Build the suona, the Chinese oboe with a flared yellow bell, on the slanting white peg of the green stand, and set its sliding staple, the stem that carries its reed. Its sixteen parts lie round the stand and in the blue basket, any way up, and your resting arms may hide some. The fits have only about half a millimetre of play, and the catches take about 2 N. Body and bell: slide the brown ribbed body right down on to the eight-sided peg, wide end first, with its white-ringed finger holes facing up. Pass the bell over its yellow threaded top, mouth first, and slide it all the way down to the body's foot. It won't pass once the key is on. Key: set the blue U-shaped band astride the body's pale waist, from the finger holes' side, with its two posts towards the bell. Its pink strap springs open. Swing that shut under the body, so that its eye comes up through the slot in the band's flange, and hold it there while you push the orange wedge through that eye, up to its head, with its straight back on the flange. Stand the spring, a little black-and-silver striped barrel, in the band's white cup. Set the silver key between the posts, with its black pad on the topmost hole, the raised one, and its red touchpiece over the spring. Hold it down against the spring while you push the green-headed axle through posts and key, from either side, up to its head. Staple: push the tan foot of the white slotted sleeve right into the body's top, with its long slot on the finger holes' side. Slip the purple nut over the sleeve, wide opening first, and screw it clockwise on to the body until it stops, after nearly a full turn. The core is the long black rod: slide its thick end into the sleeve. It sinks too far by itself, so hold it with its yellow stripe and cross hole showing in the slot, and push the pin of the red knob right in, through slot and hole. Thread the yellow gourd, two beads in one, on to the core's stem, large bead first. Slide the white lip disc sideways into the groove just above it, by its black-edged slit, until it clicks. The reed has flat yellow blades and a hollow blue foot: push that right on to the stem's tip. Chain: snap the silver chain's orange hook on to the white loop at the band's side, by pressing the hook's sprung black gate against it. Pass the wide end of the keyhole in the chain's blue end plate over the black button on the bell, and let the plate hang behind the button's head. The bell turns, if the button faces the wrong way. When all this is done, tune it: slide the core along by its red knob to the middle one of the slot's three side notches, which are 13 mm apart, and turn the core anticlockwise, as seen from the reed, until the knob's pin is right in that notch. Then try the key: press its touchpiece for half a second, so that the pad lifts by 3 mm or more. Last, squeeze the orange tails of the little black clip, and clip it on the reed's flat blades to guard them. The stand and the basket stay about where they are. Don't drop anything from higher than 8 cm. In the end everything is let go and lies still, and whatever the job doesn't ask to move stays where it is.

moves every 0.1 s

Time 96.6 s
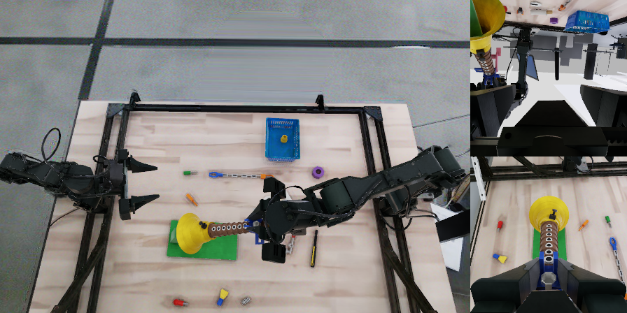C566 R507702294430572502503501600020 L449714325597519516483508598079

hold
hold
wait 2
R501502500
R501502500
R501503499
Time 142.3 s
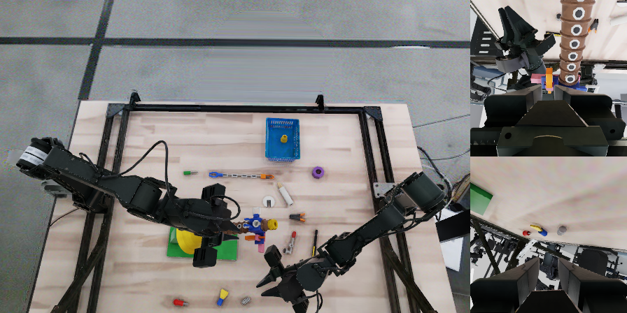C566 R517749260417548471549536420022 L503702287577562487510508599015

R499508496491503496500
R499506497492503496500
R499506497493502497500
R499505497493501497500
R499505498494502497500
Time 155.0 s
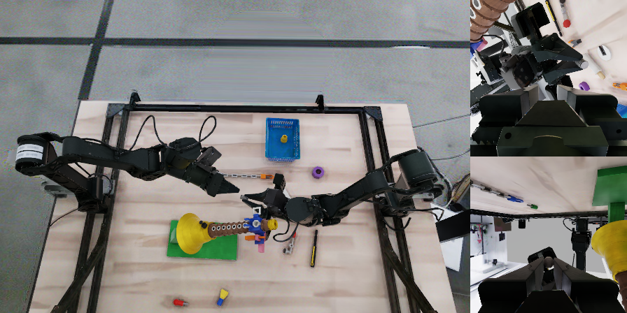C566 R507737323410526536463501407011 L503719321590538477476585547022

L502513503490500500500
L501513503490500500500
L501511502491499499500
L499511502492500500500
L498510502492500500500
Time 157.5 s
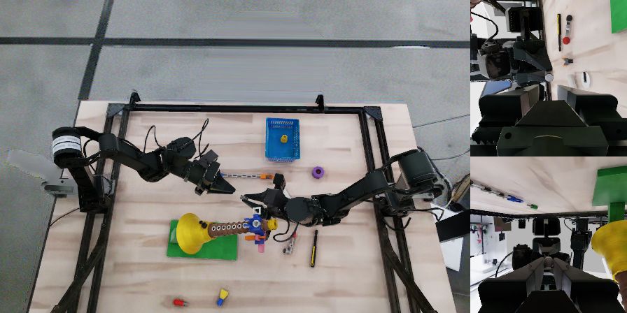C566 R507737323410526536463501407011 L501732325590525465477597509022

hold
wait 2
L502501499
L505502497
L506502496
L505501497
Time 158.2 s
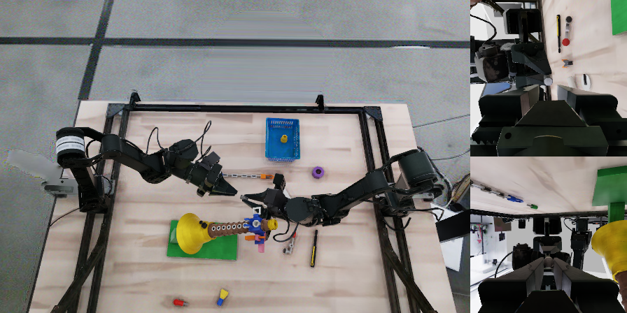C566 R507737323410526536463501407011 L502733324590525465477597509022

L504501497
L504501498
L504501498
L504500498
L504500499
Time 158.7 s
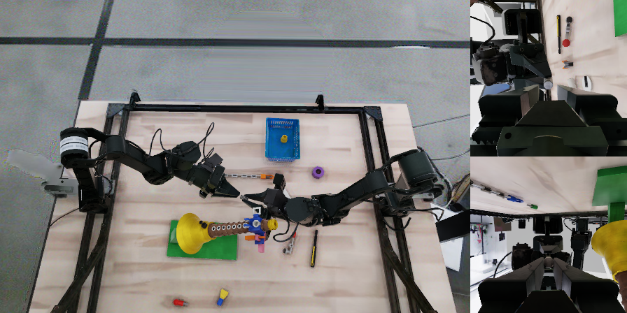C566 R507737323410526536463501407011 L504733323590525465477597510022

L504501499
L504501499
L503500499
L503500499
L503501498
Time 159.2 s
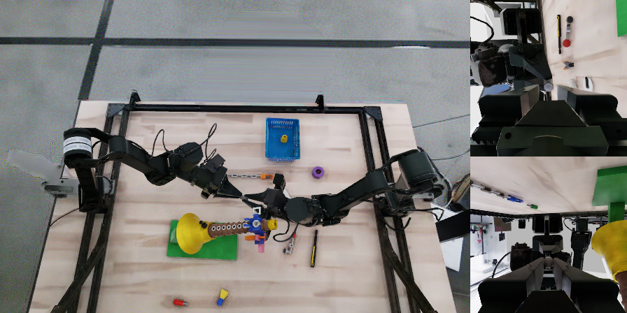C566 R507737323410526536463501407011 L506734322590525465477597510022

L504501498
L504501498
L504501499
L503500499
L502499499
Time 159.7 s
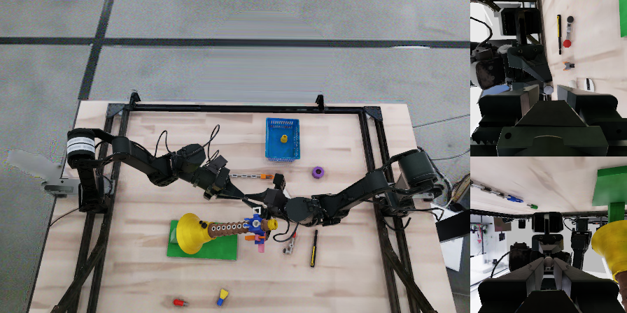C566 R507737323410526536463501407011 L507734322590525465477597510022

hold
hold
hold
L500501500500499500477
L500501500500499500477
L500500500500500500488
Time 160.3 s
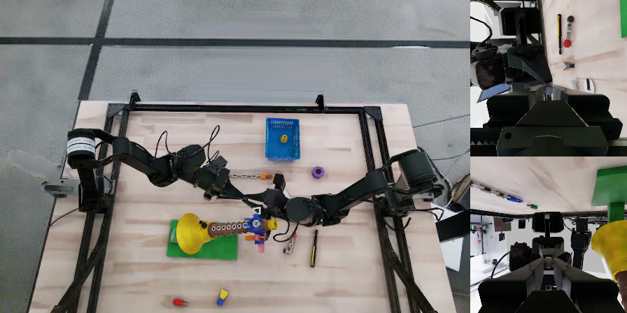C566 R507737322410526536463501407011 L507734321590525465477597509011

L499500500500500500489
L500500500500500500489
L500501500500500500489
hold
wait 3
R500500500500500500514
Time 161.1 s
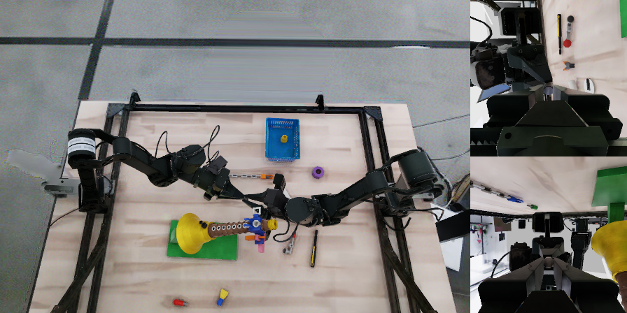C566 R507737323410526536463502407012 L507734321590525465477597509011

R500500500500500500509
R500501500500499500507
hold
hold
hold
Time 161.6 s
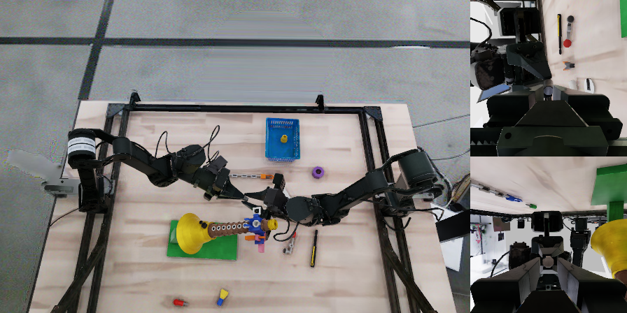C566 R507737322410526535464501407020 L507734321590525465477597509011

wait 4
R508498497
R513496494
R514497494
R508498498
R507498498
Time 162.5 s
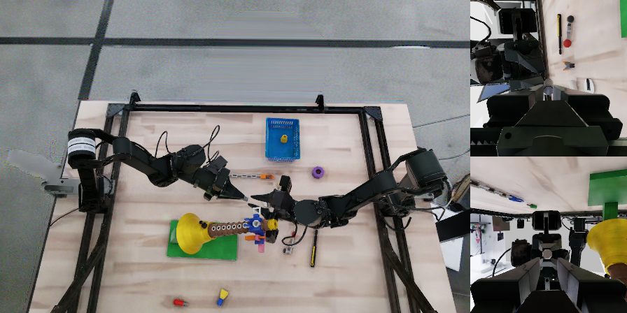C566 R512736321410526535464502407020 L507734321590525465477597509011

R507497498
R507498498
R506498498
R505499498
R504498499
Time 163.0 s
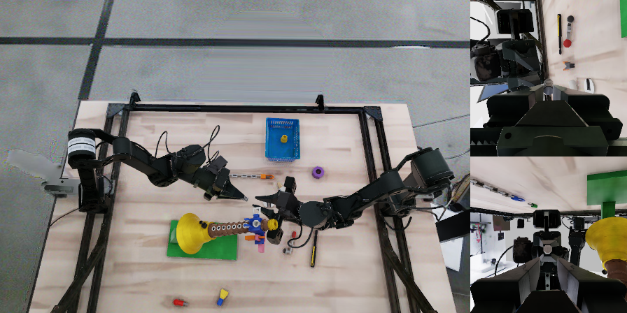C566 R515735319410526535464502407020 L507734321590525465477597509011

R505499499
R505499499
R503500499
hold
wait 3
L502494500
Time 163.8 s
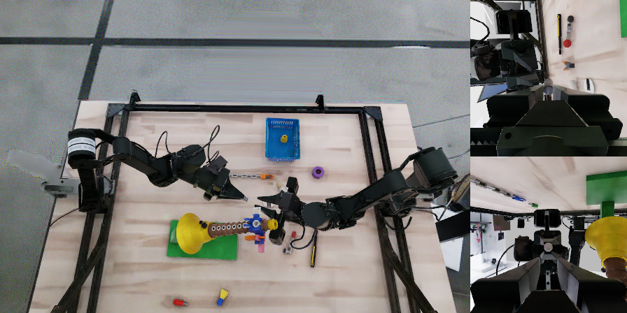C566 R516735319410526535464502407020 L507734321590525465477597509011

L504489501
L506485501
L506484501
L506485501
L506486501
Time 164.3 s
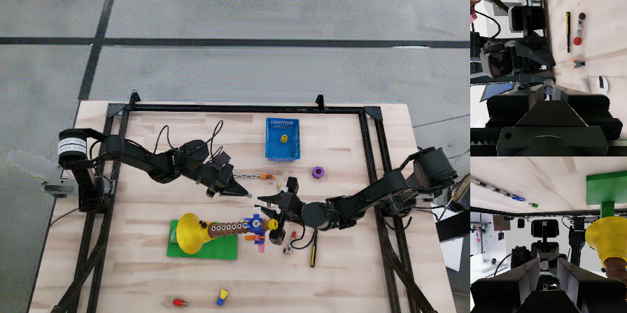C566 R516735319410526535464502407020 L510727322590525465477597509011

L505486500
L504489501
L503488501
L503486500
L503484501
